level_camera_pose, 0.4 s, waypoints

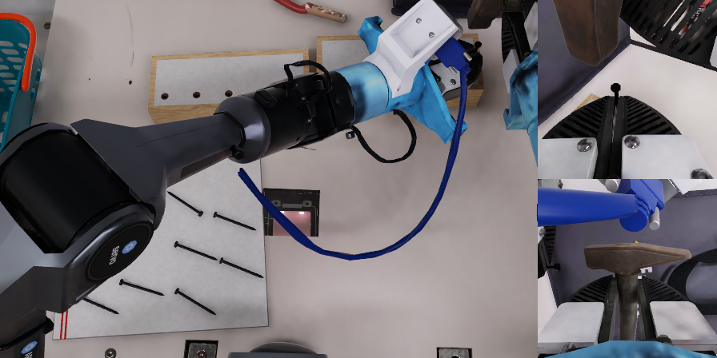R 218 530 398, -2 14 99, 8 -99 14, 20. L 180 620 390, 79 40 46, 50 1 -87, 2. Camera 708, -7 93 37, 100 7 0
R554632350498514599508401514020 L545655348579540546550501413002

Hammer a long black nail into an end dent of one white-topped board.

R554632350498515599509402515000 L545657347579540546550501413000
